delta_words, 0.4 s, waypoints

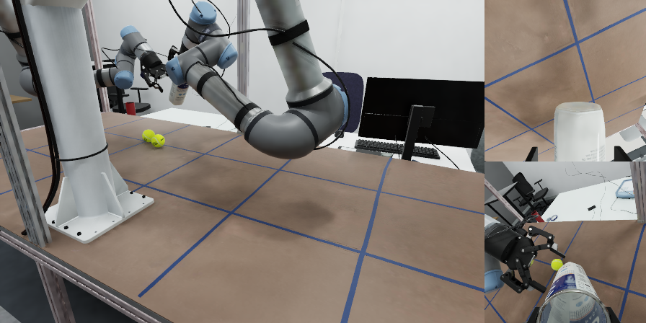R -227 119 1196, -35 64 68, 89 46 3, 76. L -306 189 1299, 62 70 -35, 70 -30 64, 88. Camera 520, 0 38 93, 100 -1 0

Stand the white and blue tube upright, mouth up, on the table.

R right 106 down 104 away 22 tipnear 17 ccw 1 tipright 17 close 40 L left 2 away 2 tipaway 0 close 1
